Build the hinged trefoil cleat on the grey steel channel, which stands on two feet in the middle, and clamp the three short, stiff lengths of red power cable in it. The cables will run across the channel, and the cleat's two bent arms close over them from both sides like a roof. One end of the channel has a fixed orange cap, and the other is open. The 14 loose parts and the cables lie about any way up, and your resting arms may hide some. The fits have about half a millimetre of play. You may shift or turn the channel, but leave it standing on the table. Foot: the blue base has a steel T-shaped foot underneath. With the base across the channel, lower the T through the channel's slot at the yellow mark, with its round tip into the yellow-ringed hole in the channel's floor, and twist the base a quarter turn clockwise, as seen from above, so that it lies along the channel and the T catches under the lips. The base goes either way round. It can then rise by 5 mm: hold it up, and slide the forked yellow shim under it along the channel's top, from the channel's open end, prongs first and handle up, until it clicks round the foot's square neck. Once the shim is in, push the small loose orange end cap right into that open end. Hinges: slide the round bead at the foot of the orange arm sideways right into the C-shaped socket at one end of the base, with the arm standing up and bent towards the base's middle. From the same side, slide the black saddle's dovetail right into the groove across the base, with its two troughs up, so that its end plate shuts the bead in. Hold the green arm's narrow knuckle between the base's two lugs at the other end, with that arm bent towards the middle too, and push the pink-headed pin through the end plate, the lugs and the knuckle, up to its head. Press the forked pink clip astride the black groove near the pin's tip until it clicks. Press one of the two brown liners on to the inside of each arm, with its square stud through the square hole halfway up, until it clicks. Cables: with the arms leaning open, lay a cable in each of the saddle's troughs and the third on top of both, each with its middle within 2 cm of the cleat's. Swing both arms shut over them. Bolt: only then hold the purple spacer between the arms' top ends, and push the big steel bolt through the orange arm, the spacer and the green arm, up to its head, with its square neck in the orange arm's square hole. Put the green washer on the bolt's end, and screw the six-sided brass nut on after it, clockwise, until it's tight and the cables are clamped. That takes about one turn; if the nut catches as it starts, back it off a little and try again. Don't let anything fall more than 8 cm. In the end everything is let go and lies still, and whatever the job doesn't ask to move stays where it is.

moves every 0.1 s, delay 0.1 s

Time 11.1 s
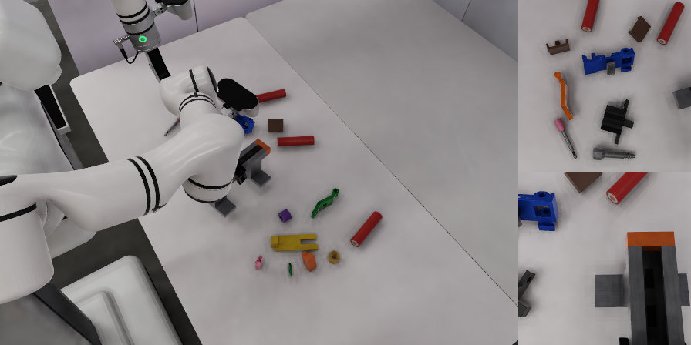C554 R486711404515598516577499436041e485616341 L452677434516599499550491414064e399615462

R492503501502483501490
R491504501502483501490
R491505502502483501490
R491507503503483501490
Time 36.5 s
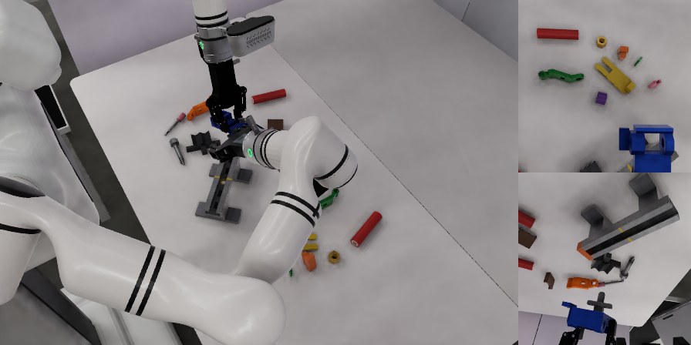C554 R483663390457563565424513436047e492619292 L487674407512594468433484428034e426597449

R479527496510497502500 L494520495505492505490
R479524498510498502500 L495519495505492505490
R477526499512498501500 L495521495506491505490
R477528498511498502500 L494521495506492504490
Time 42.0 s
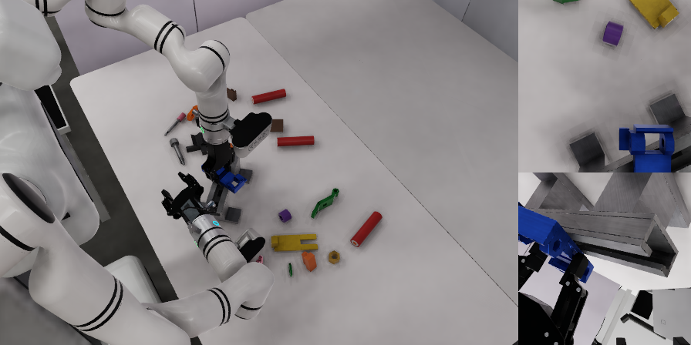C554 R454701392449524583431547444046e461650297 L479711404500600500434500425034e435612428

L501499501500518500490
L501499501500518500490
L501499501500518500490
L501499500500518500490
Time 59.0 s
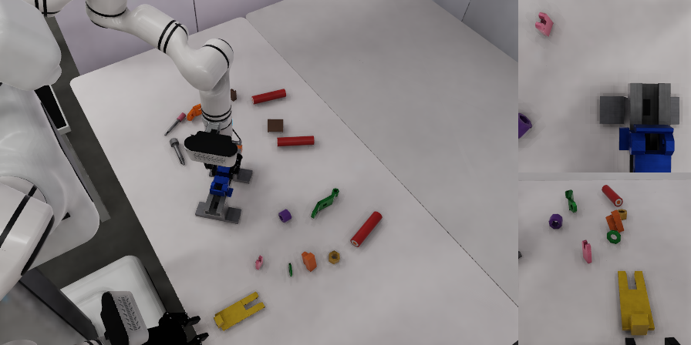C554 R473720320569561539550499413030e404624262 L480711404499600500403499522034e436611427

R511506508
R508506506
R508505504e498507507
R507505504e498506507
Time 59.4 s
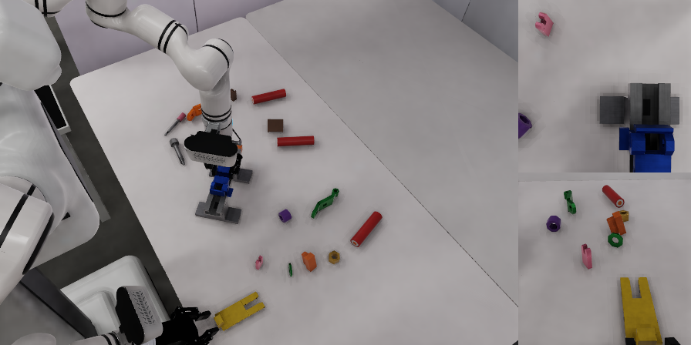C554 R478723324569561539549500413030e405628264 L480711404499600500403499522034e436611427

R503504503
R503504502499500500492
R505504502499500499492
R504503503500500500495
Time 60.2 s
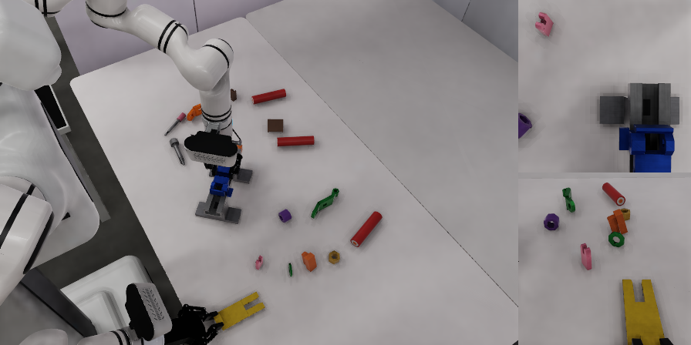C554 R480725325569561539549499413018e405631267 L480711404499600500403499522034e436611427

R501500500500500500491
R500500500500500500491
R500501500500500500491
hold
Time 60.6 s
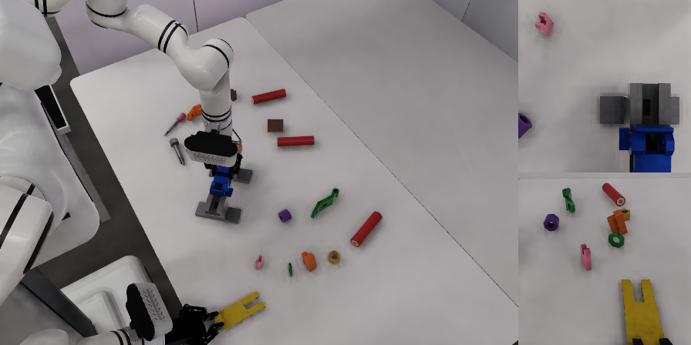C554 R481725325570561539549499413018e404630267 L480711404499600500403499522034e436611427

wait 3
R500492500
R500484500
R498476504499497501490
R495474510498493502490
R493475519498488503490
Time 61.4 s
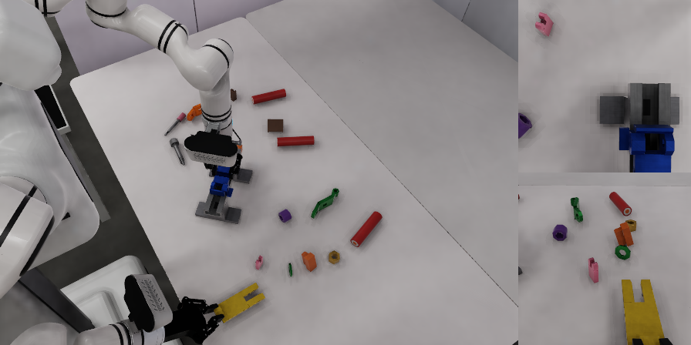C554 R481716329567562542555498416018e400627267 L480711404499600500403499522034e436611427

R492478526497485503490
R492481530497483503490
R492484531498483503490
R493486532499482502490e510511499
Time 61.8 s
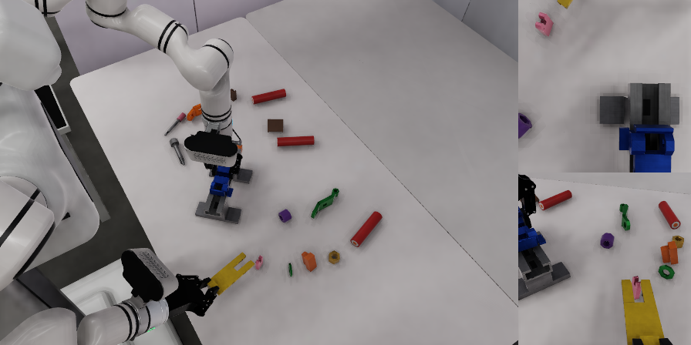C554 R477709340551567554574498432018e397626270 L480711404499600500403499522034e436611427

R494487533499482501490e521515492
R495489533499481500490
R495492530499481500490
R497494520500488499490
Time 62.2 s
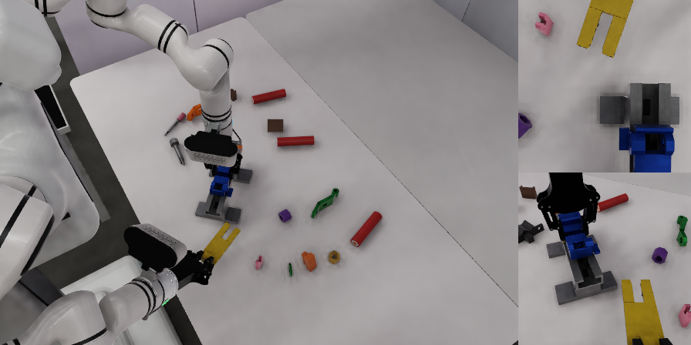C554 R474705352536568563587500451018e403631268 L480711404499600500403499522034e436611427

R498496517500490499490
R496499517500490500490
R499498517501490499490
R498499512501492499490e523506494
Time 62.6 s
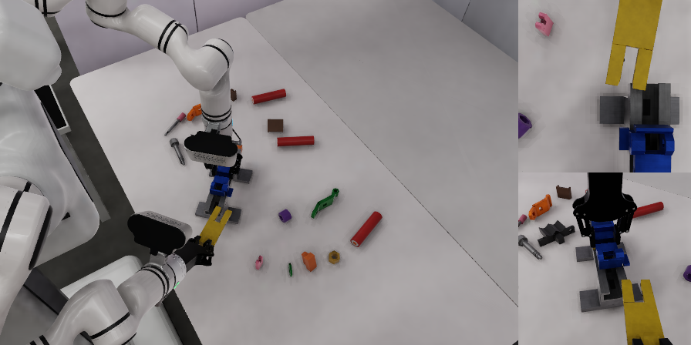C554 R473704361525568569594500466018e413636267 L480711404499600500403499522034e436611427

R499500509500494499490
R499502508500495500490
R499502507500496500490
R499502507501496499490
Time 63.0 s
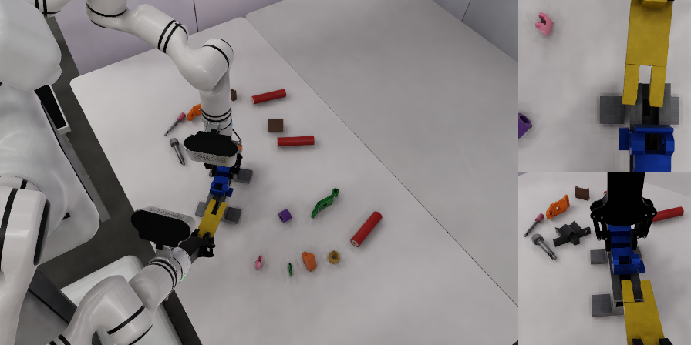C554 R472705364520568571596500473018e420638266 L480711404499600500403499522034e436611427

R499502507501496499490
R500502507500496500490
R500500504500497500490
R501499502
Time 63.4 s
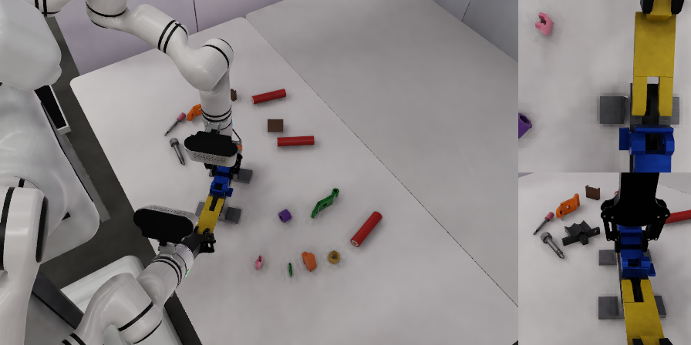C554 R471706366517567572597500477018e423639266 L480711404499600500403499522034e436611427

hold
hold
hold
R502501502 L500498500499500500490
R503502505498500500490 L500496500498499500490
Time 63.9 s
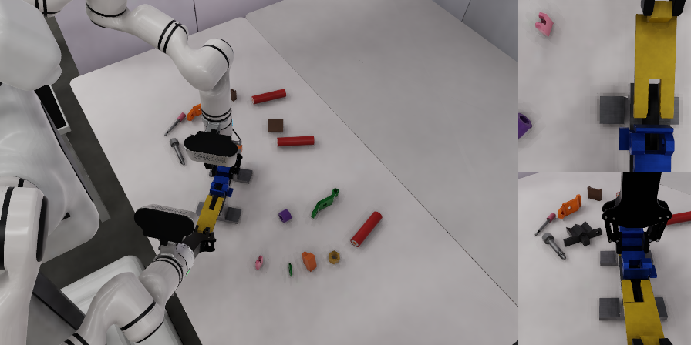C554 R472706367516567572598500478018e424640267 L480711404499600499402499522034e436611427

R502501507 L500497500
R502499509
R502500506502500499490
R502501504
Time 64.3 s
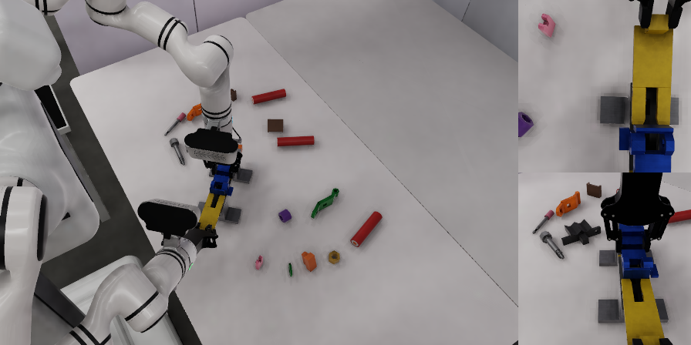C554 R473707369517568572598499478018e425642269 L480710404499600498402500521034e435611428

R500501502
R499501501502500500490
R499501502
R499501500502500500490
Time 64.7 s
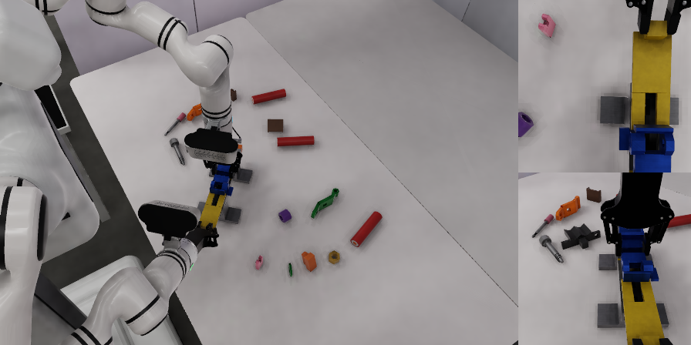C554 R472707370517567573598500478018e425642268 L480710404499600498402500521034e435611428

R499500501
R500501500
R500501501501500499490
R501501501502500499490
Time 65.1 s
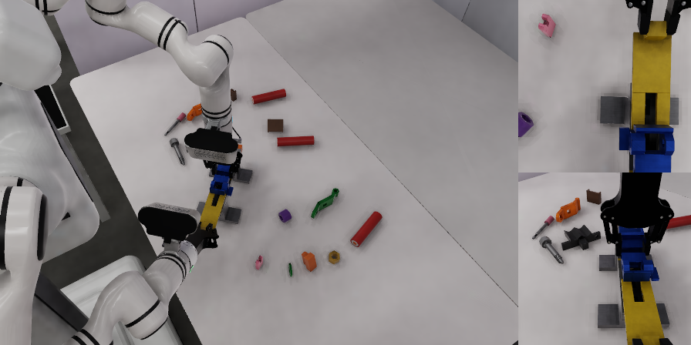C554 R472708370517565574598499478018e426641267 L480710404499600498402500521034e435611428

hold
R501501500501500500490
R500501501
R500501500502500499490
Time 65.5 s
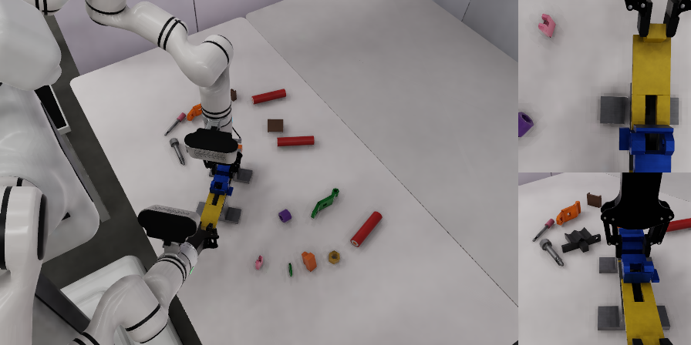C554 R472708370517564575598500478018e426641267 L480710404499600498402500521034e435611428

R500501501
hold
R500500501502500500490
R500501501
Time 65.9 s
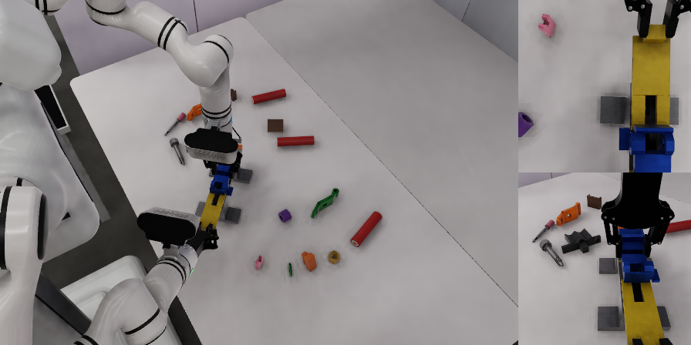C554 R472709370518562577598499478018e427640266 L480710404499600498402500521034e435611428

hold
hold
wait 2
R502499506
R503499512
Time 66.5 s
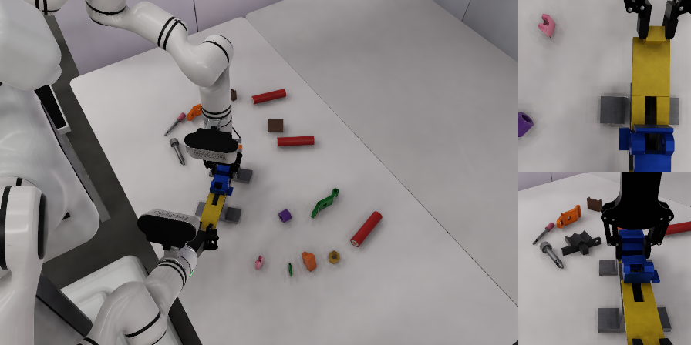C554 R473709371517561577598500478018e428641266 L480710404499600498402500521034e435611428

R504499515
R504499515
R503499515 L500500500501500499490
R503499515
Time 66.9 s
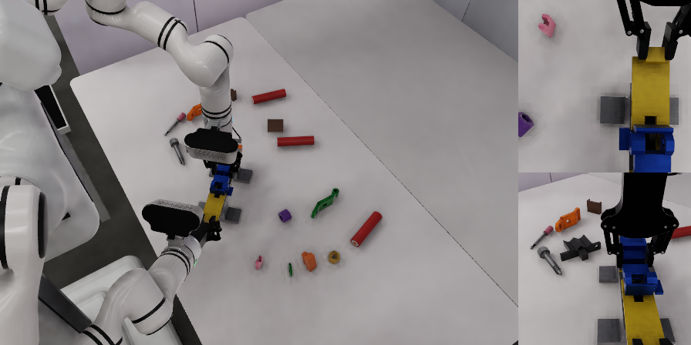C554 R474709377518561577598499478018e428644271 L480710404500600498402500521034e435610428

R504499515
R504499515 L500500500501501500490
R503499515
R503499514
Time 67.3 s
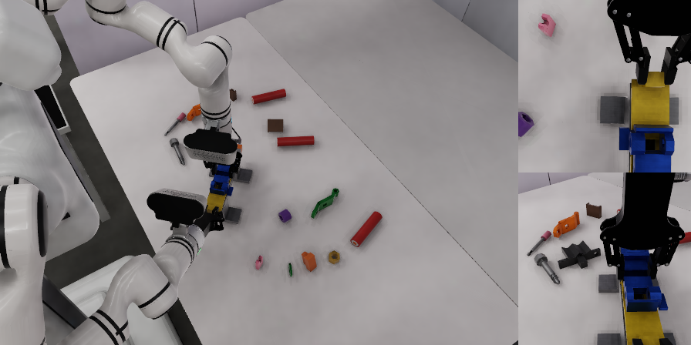C554 R475709382518561577598499478018e429647276 L480710404500600499402500522034e435610428

R502499510499500500490e510504505
R502499508e511502501
R502500507
R502500507
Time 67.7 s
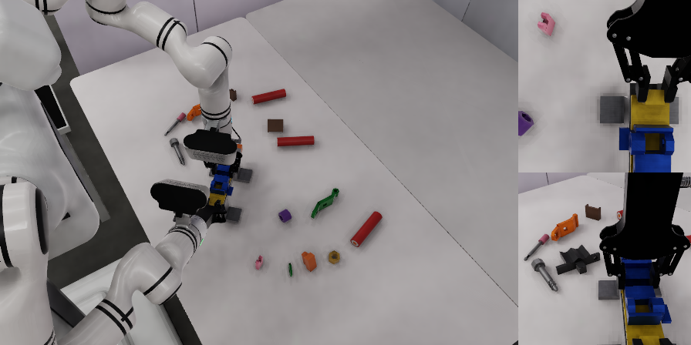C554 R476709386518562576598499478018e431649278 L480710404500600500402500522034e435610428

R501499506
R501499506
R501500506e509501500
R501500505e509500498
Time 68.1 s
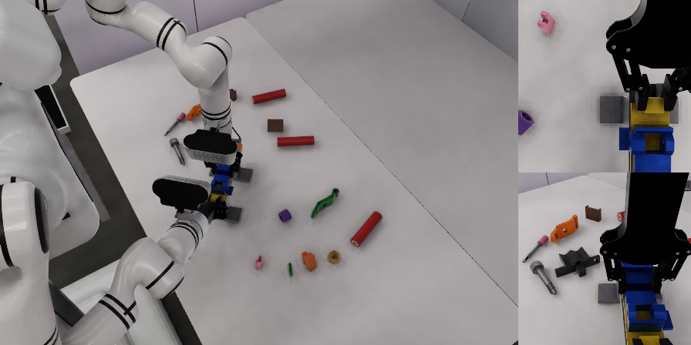C554 R477709388518562576597500477018e432650280 L480710404500600500402500522034e435610428

hold
hold
hold
hold
R500500500500500500514 L500500499500502500514
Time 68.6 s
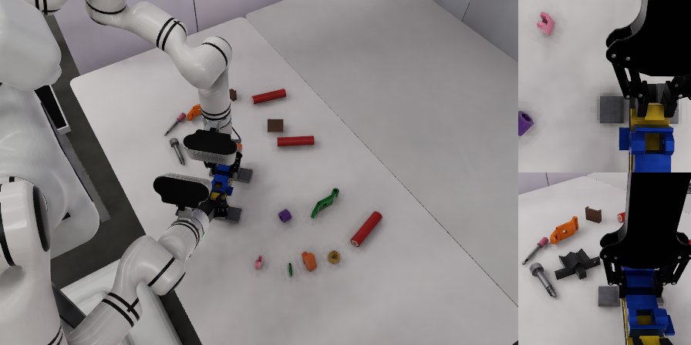C554 R477709388517562576598499478018e434650280 L480710404500600500402500522034e436610428

R500500500500500500506 L500501499500504500509
L500502501500503500505
R500500500 L499502503
R499498497 L498501503
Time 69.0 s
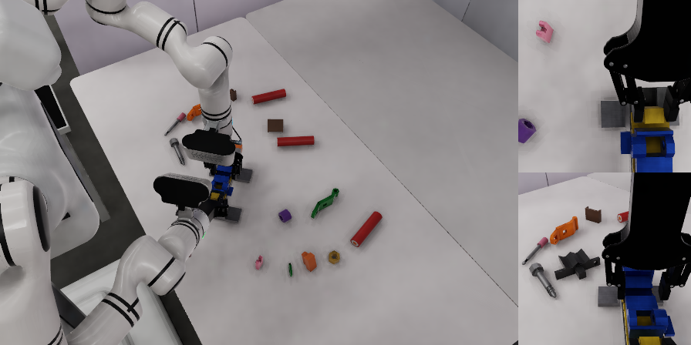C554 R477709388518562576598499478024e434650279 L480710403500600499403501526042e436610428

R499496495e506495491 L498500503
R498493489e506492485 L499493504
R500489484 L499486505
R507493484496497498500 L499478512
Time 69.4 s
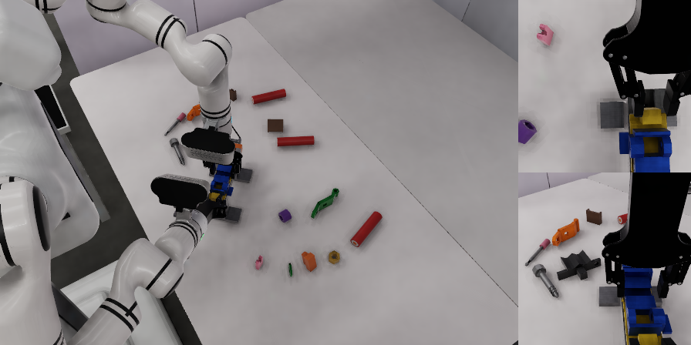C554 R476705385517561577598499479024e438648276 L480707403500600498403501526042e435608430

R513498485492494497500 L499474520
R518500490492491496510 L500481531
R519502494492491496510e544493500 L499488538
R520504494491492496506 L497492540
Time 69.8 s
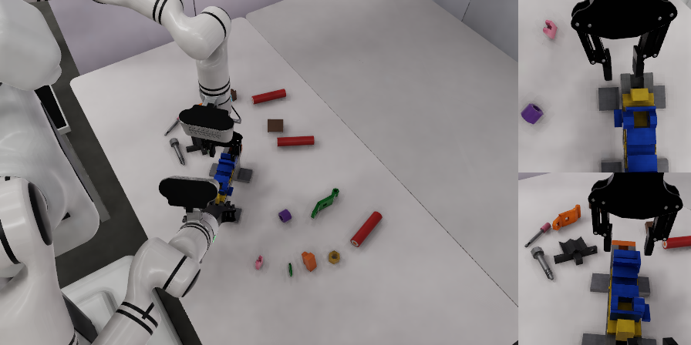C554 R482705380513569571599494489032e448645274 L480698412501600499404501527042e434603436

R519503495491491496500 L497499540
R519504494490492496500 L497505540
R520504494490492496500 L497508541
R523503493489491496500 L497514538
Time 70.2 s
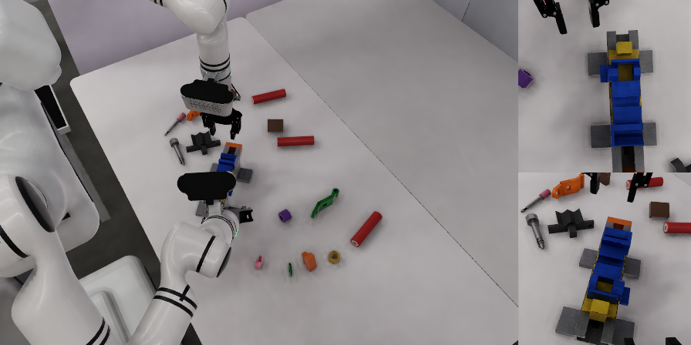C554 R489707378509577563599488500032e462642276 L480698424501600499404501527042e431603441

R527503491486489495500 L497520535
R518500495491493496500 L496515522
R517498496492494496500 L495508508
R521502490487491496500 L497504502
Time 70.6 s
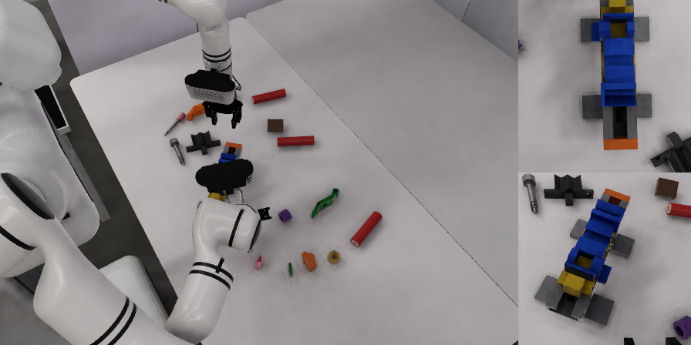C554 R498709375506586550598484515032e477635283 L480702435501600499403501526042e429605443

R527500490485489495500 L497503502
R526498491485489496500 L497503503
R525497490485490496500 L497503503
R525496490485490496500 L498502503
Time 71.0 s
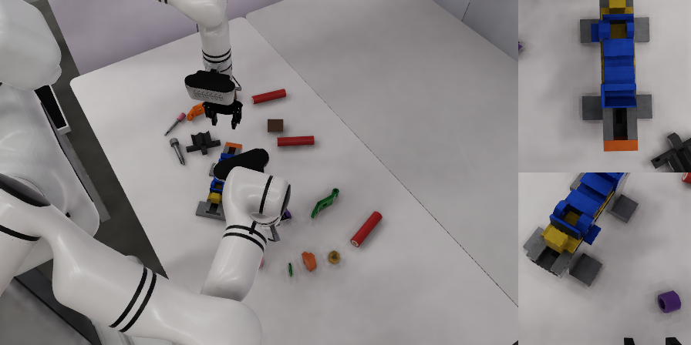C554 R508709369505595530593484534032e488627294 L479703435500600499403501526042e429605443

R523495490485490496500 L499501502
R523494490485491496500
R522493489485490496500
R519494490486491497500
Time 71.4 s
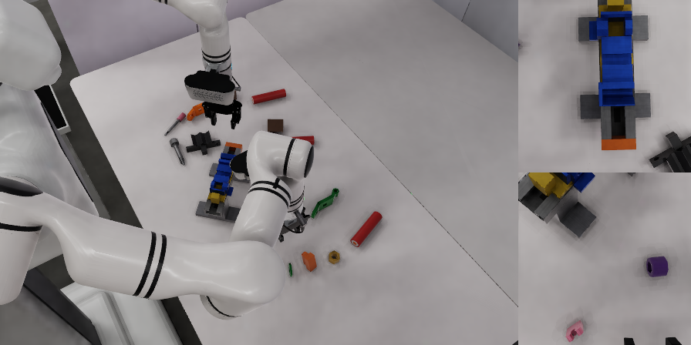C554 R517708364508599511587488548032e494621304 L479703435500600499403501526042e429606443

R510496496491495498500
R507497497493495498500
R508498493492494499500
R509497493492496499500
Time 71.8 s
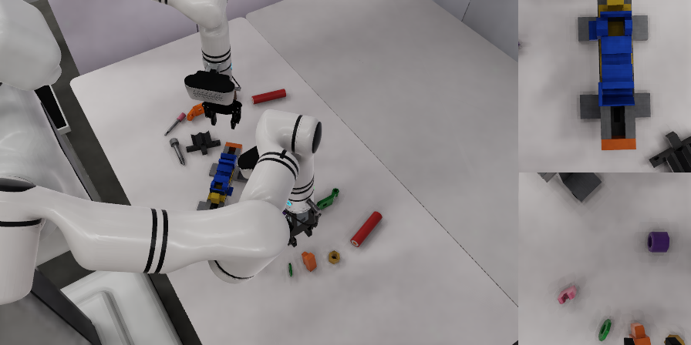C554 R524707360511599496581493558032e495616314 L479703435500600499403500526042e429606443

R506498496494497499500
R504499497495496499500
R504500496495497499500
R504500496495497499500
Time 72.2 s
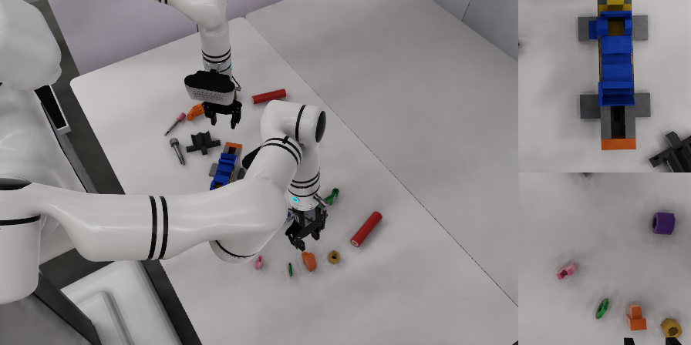C554 R527706358513598488579497562032e495614320 L479703435500600499403500526042e429606443

R504500497495497499500
R503500497496497500500
hold
hold
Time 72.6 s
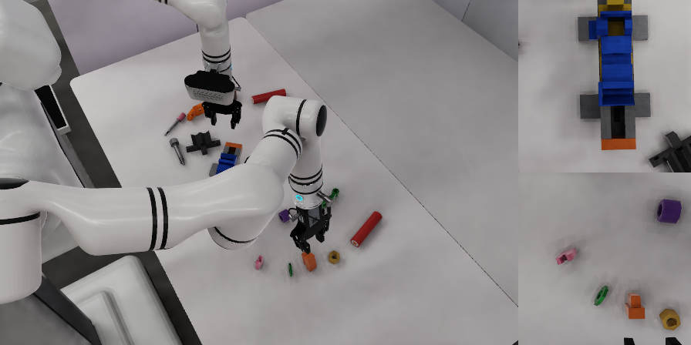C554 R529706357515598484576499565032e495614323 L479703435500600499403500526042e429606443

R498501500
R498501499
hold
hold
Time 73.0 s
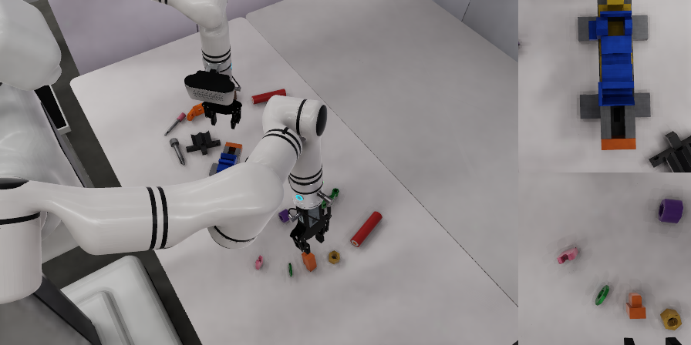C554 R528706357515598484576499565032e494614323 L479703435500600499403500526042e429606443

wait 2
R499510500
R498519501
R497524501
R497522501
R498518501
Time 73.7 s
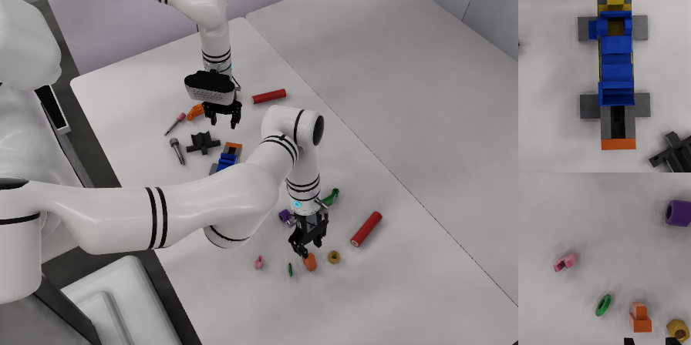C554 R527714357514598484576500565032e492617325 L479703435500600499403500526042e429606443

R500515500
R501512499
R501510499
R501508499
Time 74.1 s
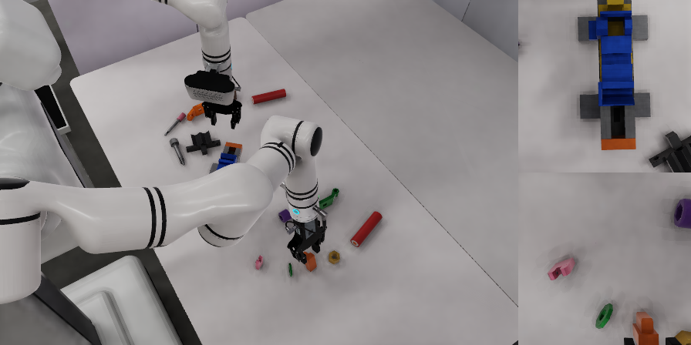C554 R528718356514598484576500565032e491620327 L479703435500600499403500526042e429606443

R501506500
R501506500500500499492
R501506500501500499492
R500506499501500500495
